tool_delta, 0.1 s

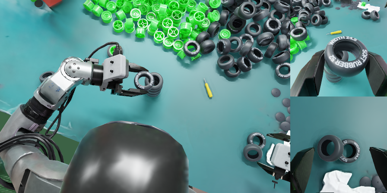R 315 642 -4, -45 83 31, 36 -15 92, 71. L -2 580 162, 93 36 -4, -3 -3 -100, 48. Camera 722, 0 98 21, 100 0 0

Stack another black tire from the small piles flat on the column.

R496495505508495479501 L498495508501498499490
